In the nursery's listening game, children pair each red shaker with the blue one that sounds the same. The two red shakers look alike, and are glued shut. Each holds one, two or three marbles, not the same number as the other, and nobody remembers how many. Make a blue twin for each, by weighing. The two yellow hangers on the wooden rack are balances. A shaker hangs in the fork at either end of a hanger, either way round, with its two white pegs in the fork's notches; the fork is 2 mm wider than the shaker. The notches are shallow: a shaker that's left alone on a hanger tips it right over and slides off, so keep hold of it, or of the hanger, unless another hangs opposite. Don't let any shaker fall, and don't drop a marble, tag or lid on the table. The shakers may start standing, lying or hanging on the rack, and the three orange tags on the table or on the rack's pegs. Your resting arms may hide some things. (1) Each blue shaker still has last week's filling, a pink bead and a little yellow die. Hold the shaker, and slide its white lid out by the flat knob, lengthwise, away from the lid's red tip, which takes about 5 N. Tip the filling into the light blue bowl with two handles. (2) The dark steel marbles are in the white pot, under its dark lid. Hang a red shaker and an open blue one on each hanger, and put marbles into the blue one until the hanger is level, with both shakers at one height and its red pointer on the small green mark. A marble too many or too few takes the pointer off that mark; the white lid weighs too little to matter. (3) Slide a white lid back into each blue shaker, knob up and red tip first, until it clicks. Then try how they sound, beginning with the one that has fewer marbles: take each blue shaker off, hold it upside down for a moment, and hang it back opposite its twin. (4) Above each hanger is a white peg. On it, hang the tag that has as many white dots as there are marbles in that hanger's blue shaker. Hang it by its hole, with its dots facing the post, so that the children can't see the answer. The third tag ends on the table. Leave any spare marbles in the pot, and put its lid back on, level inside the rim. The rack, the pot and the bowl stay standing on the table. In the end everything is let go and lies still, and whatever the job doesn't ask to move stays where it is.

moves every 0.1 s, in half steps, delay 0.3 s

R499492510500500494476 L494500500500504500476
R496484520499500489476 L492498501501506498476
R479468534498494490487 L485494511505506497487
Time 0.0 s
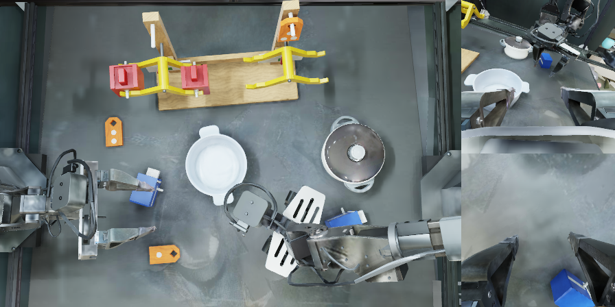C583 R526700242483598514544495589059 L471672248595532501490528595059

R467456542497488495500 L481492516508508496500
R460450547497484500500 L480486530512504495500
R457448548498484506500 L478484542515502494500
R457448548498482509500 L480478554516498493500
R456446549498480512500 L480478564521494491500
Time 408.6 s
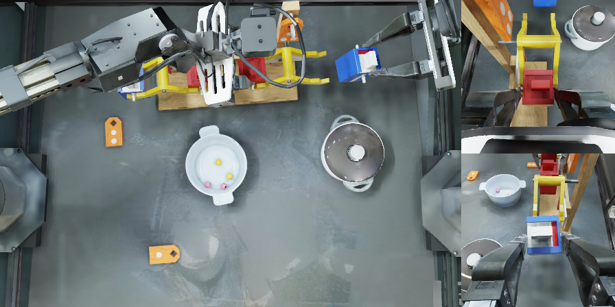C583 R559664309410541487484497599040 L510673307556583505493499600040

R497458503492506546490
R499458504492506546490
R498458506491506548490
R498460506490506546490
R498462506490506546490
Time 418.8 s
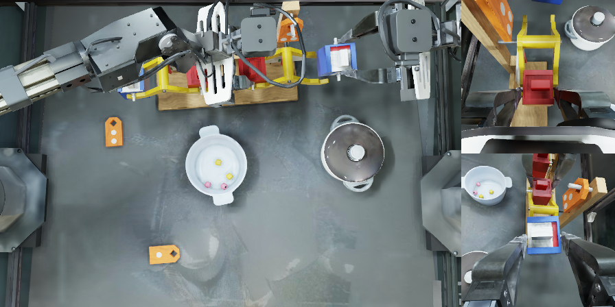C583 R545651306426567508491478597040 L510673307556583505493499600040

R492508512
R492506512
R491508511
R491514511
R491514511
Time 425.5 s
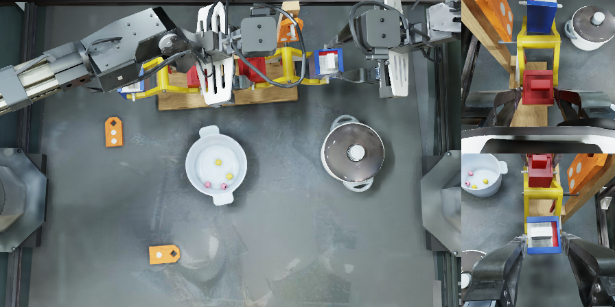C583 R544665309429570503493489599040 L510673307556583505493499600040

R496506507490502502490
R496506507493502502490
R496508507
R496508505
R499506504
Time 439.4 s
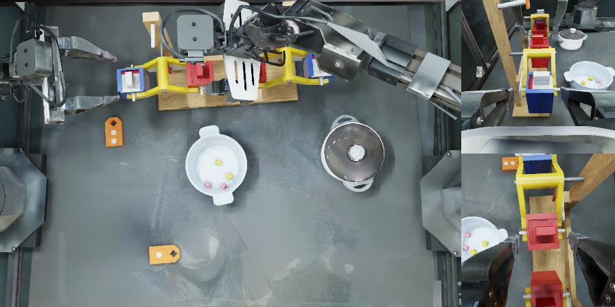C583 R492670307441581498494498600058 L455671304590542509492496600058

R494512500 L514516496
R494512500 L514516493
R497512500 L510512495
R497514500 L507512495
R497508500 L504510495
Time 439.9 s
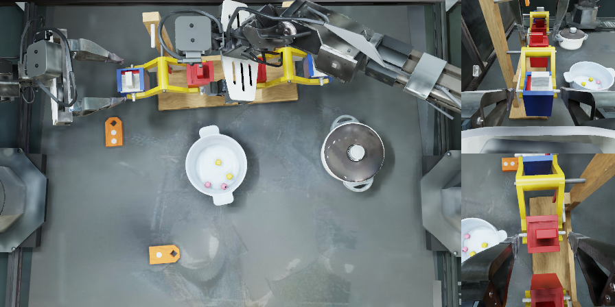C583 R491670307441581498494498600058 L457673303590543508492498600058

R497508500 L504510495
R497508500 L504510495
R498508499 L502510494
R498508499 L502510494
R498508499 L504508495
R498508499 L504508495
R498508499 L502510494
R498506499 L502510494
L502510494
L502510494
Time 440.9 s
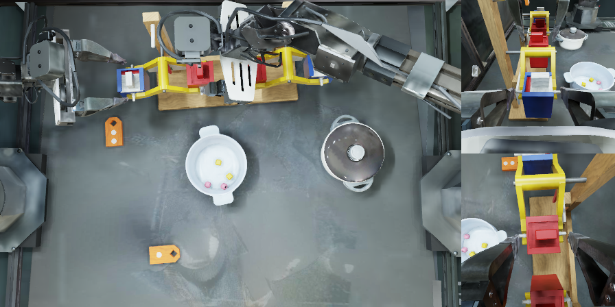C583 R491671307441581498494498600058 L458673304590543509491498600058

L502510494
L502508494
L501506496
hold
hold
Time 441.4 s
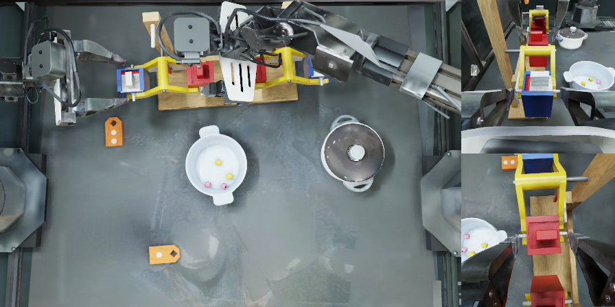C583 R491672307442581497494499600058 L458674303590543508492499600058

hold
L502494501
L500486503
L500488503
L500488503
L500492503
L500492503
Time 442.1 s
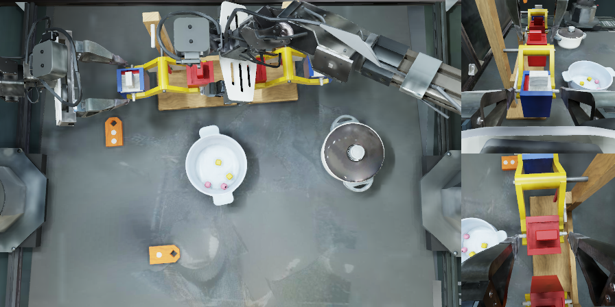C583 R491672307442581497494499600058 L458674303590544507493500600058

L499492502
L499492502
L500492503
L499492504
L500494503
L500494503
L500494503
L500494503
L500494503
L500494503
L500494503
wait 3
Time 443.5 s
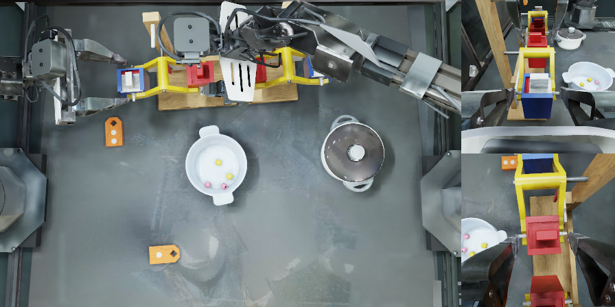C583 R491672307442581497494499600058 L458673303590543507493499600058

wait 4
R498502499500500500460 L499500502502500501460
R500502500500500500460 L499500502500500500460
R500500500500500500460 L500500500500500500460
R500498500500500500460 L500500497500500500461
R500500500500500500460 L498500499500500500461
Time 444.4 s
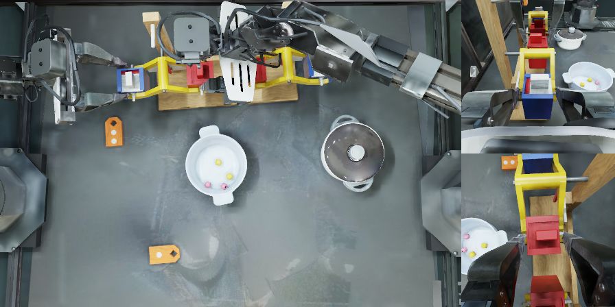C583 R491672307442581498494499600042 L458673303590544507493499600042

R500500500500500500460 L498500499500500500461
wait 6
L498498499
L496494499
L494492498
L493490499
L488492498
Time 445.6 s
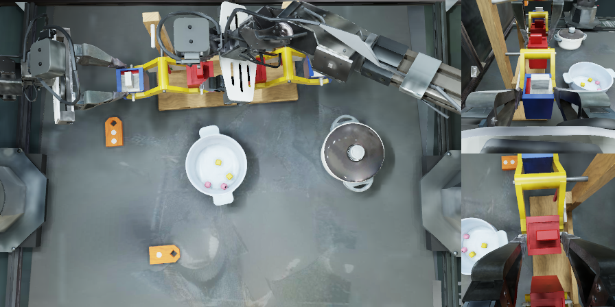C583 R491672307442581497494499600040 L458673303590544507493499600039

L486494498
L481496497
L479498498
L469500497
L460500495
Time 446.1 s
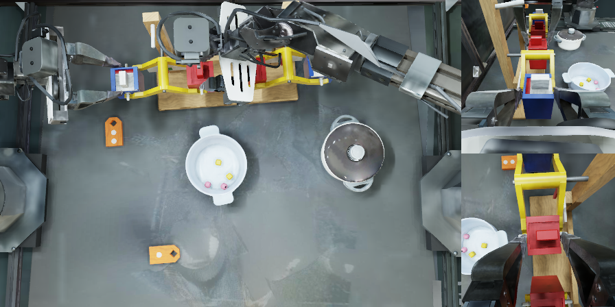C583 R491672307442581497494499600040 L456671303590544507492498600039

L454498495
L454498495
L461498496504498493490
L470496498508498488490
L483478496505498475490
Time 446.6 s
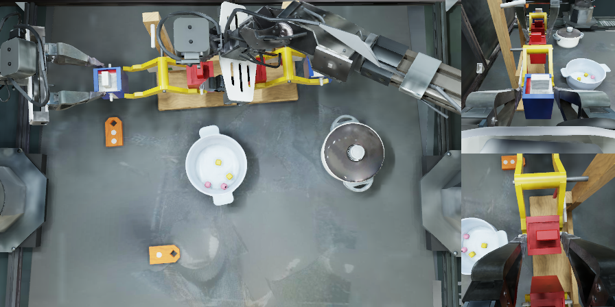C583 R491672307442581497494499600040 L448669303590544507493498600039

L491462495502498467490
L498446496498500459490
L501440498495502456490
L502436501493502455490
L502436501496502455490
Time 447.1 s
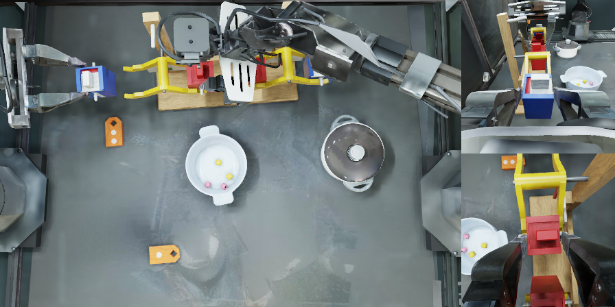C583 R491672307442581497494499600040 L443666302594532509492495600039

L503442503498502456490
L502446504498502456490
L505462507500498460490
L510476506501496464490
L510492503542490481490
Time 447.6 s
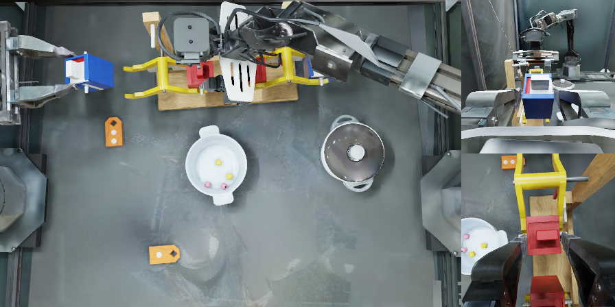C583 R491672307442581497494499600040 L444650302600497506494498600039

L506500500582482496490
L502504501601476504490
L501504498604476507490
L501506498606476508490
L500506497606478508490
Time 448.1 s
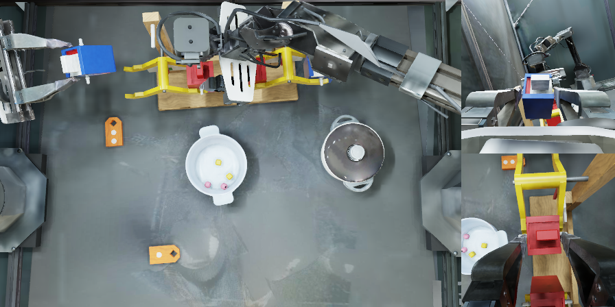C583 R491672307442581497494499600040 L446645303598479507486463592040

L500506497606478508490
L501508496606478508490
L501508496606478508490
L501508496604478507490
L503508497604478507490
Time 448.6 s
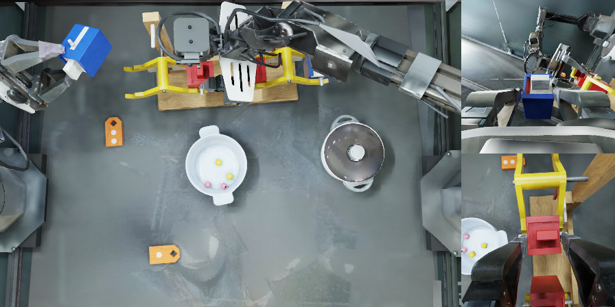C583 R491672307442581497494499600040 L446645304598479506478405523040

L503508497604476507490
L503506497604476507490
L501506496603478509490
L500508497603478509490
L501508498606478508490
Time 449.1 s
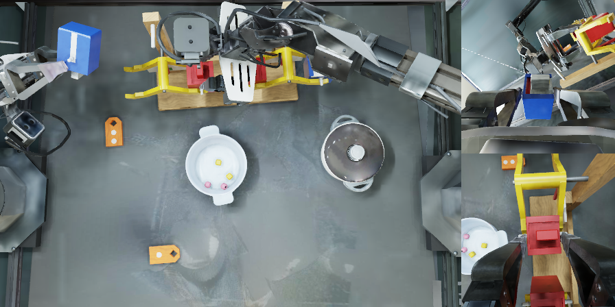C583 R491672307442581497494499600040 L446645304598480506489425435039

L500506500564486505490
L499502502523494501490
hold
hold
hold
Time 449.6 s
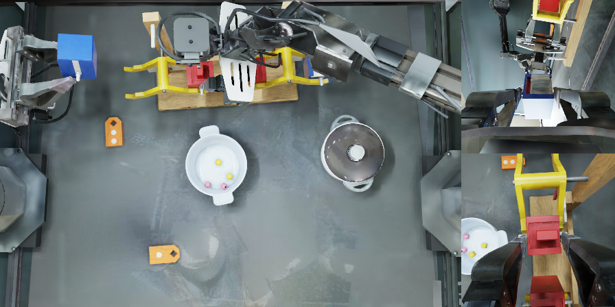C583 R491672307442581497494499600040 L446645303598481507504486401039

hold
hold
hold
hold
hold
hold
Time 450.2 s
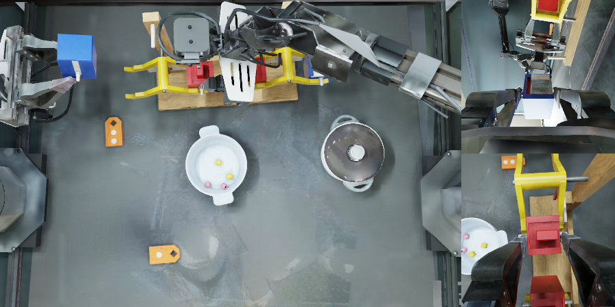C583 R491672307442581497494499600040 L446645303598481507505487401039

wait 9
L501502498456512497490
L501502498409522493490
L501500498384526491490
L500500497380526490490
L501498496380526490490
L501500496380526490490
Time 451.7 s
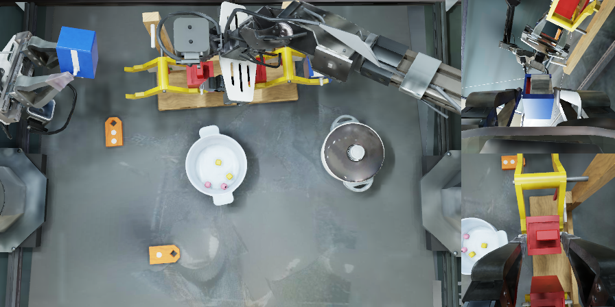C583 R491672307442581497494499600040 L446646304598480506496452412039

L501500496379526492490
L501500496379526492490
L500498497380526490490
L500500497380526490490
L500498497380526490490
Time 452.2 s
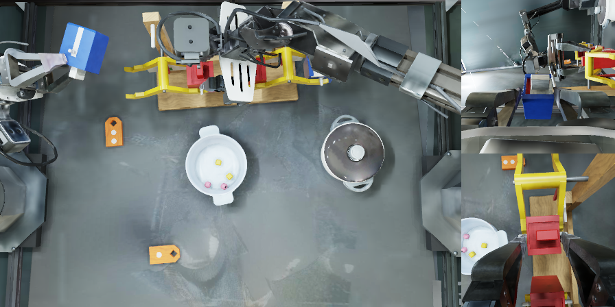C583 R491672307442581497494499600040 L446646303598479506480402495039

L500496497380526490490
L503498500423516501490
L507502501468506510490
L512506502489500519490
L516508500489500525490
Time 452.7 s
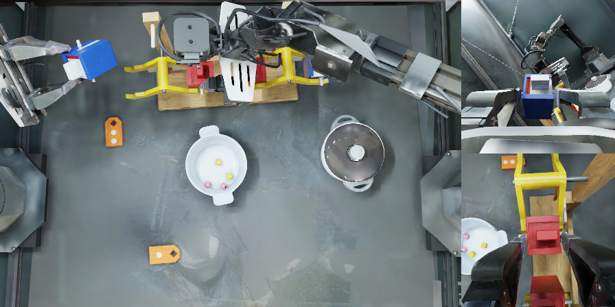C583 R491672307442581497494499600040 L446647302597479507482444581039

L519510496487500531490
L522510495484500534490
L525510495482500534490
L527508496482498534490
L527504496482494534490
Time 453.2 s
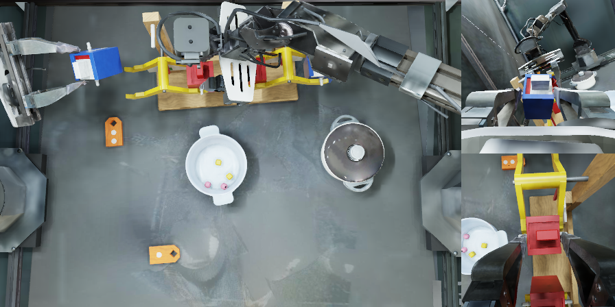C583 R491672307442581497494499600040 L448650302600497510490457590039

L528502498482492534490
L527498499487490531490
L526498501494488529490
L517494504500492518490
L515492504504494514490
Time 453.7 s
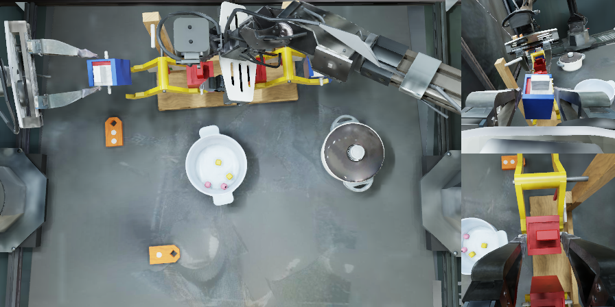C583 R491672307442581497494499600040 L453653301596526511496473596039

L512492508505490512490
L513494506506494508490
L509498505506498502490
L506500505
L505504507
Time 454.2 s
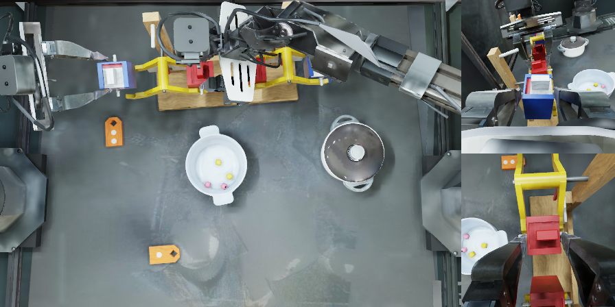C583 R491672307442581497494499600040 L456656301590541516494476597039

L505502504
L503502503
L503500503
hold
hold
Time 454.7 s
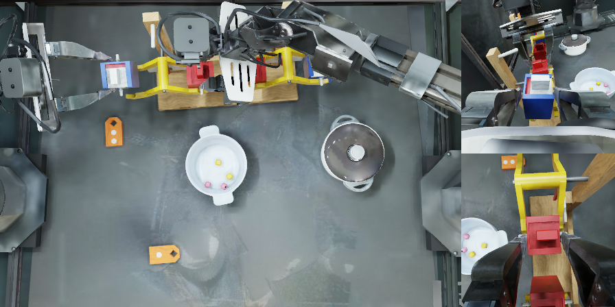C583 R491672307442581497494499600040 L457656301590541517494474596039

hold
hold
hold
hold
hold
hold
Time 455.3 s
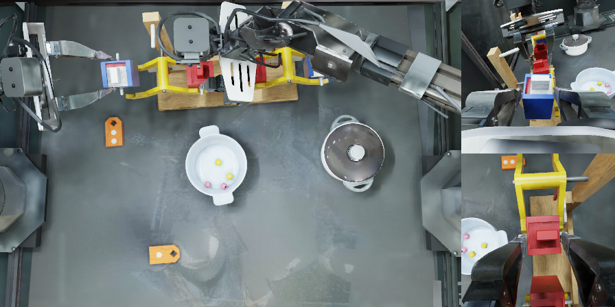C583 R491672307442581497494499600040 L457656301590540518493474596039

hold
L500506500
L500514500
L500518500
L500520500
L498516499
L498514499500498497490
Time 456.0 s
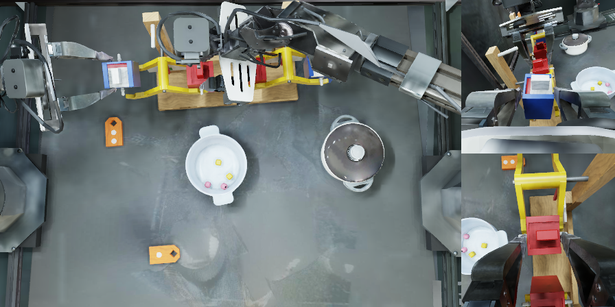C583 R491672307442581497494499600040 L457658301590540517493473596039

L498514499
L498516499
L500510500
L500504500
hold
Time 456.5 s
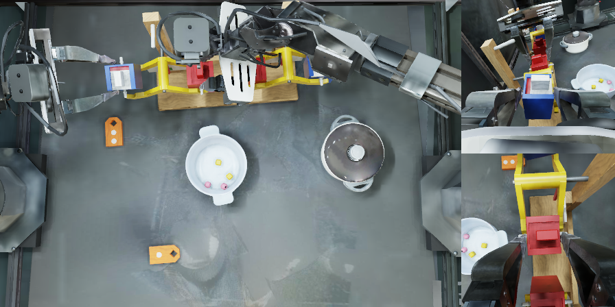C583 R491672307442581497494499600040 L457661301590539518493473596039

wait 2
L500502494494500500490
L499504492492498501490
L499504492490500499490
L501504493490500499490
L498506499488500498490
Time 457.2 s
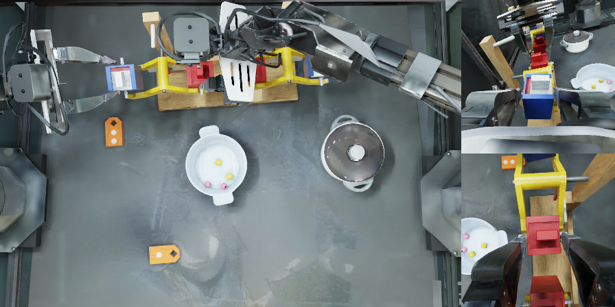C583 R491672307442581497494499600040 L457662301590540518492475596039

L500508500486502498490
L502508501486502498490
L504506501487502500490
L504506501488504498490
L503508503488504498490
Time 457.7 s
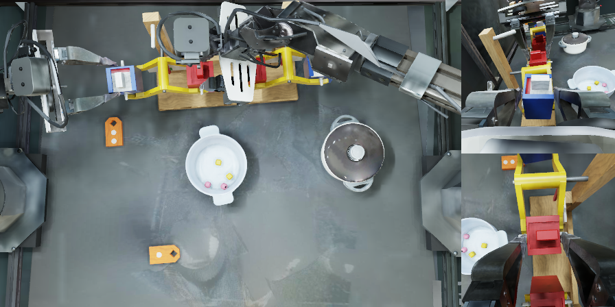C583 R491672307442581497494499600040 L457663301590540516490482598039

L504510501488504498490
L504510501488502498490
L506508502488502498490
L505508504488502498490
L503508503490502499490
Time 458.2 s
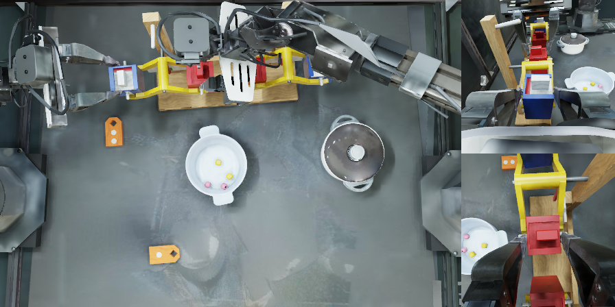C583 R491672307442581497494499600040 L457666303590541512490492599039

L503508503493502499490
L503508503
L502510501
L502506501
L502508501
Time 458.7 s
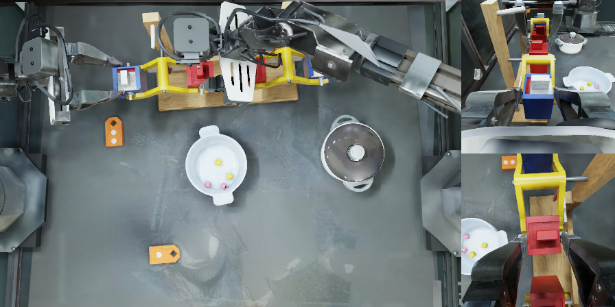C583 R491672307442581497494499600040 L457670303590542509491499600039

L500512500
L498512499
L498506499
hold
hold
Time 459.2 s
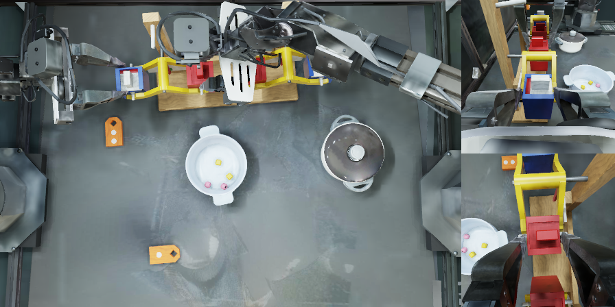C583 R491672307442581497494499600040 L458672304591542508491499600039

hold
hold
R502500501500500500519 L498500499500500500520
R502500501500500500519 L500500497500500500520
R500500500500500500517 L498498499500500500517
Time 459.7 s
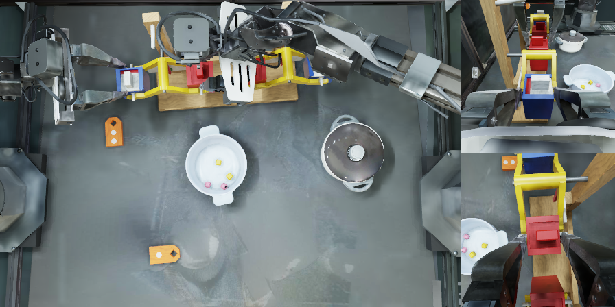C583 R491672307442581497494499600040 L458672304591541508491499600039

hold
hold
hold
hold
hold
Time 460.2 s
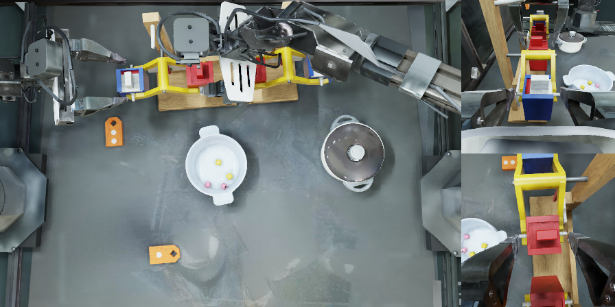C583 R491672307442581497494499600058 L458672303591541508492500600058

hold
R507492501 L490496499
R512484502 L482492500
R524468502 L469484500
R531454503 L457480498
R539450507 L451478495
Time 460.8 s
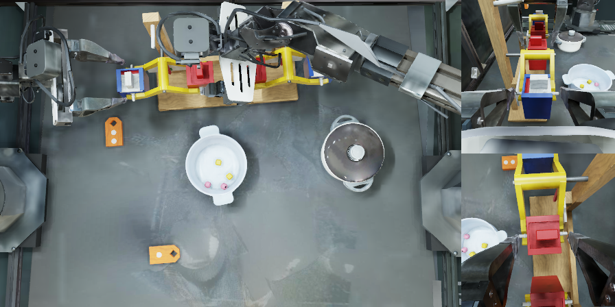C583 R491672306442581497494499600058 L457672303591541508492499600058

R543454505 L449478496
R533468502502506491500 L467486496
R521480500506512484500 L487494497
R519480490507520477500 L500500497
R518472479507526477500
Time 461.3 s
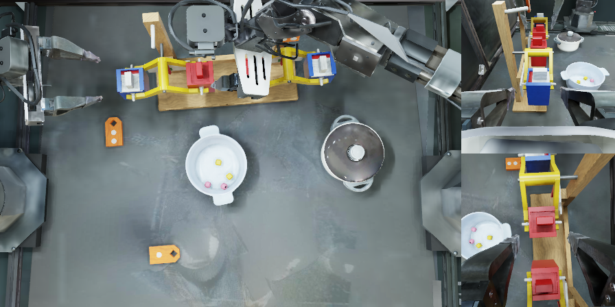C583 R497663307442581498494498600058 L447667303591541509491499600058

R524466475507532480500
R528466479509536484500
R533466483509538487500
R533468486511538491500
R533468489511540493500
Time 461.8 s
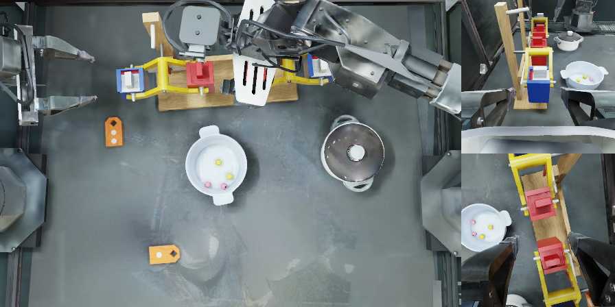C583 R502659304458590510514496599058 L446667303591541509491499600058

R535474490511540493500
R539480491512542495500
R538484493514542496500
R536486494514540499500
R537488497514540502500
